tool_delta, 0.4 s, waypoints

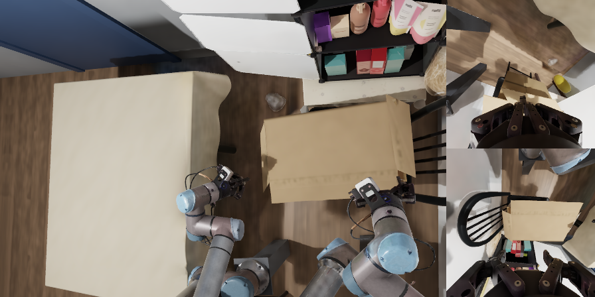R 50 1084 -39, -6 87 49, -99 -1 -12, 87. L -442 1364 -50, 48 84 24, -46 0 89, 0. Camera 1659, -37 93 5, 93 37 0

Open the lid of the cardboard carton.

R500500500500500500501 L533498578508487512499
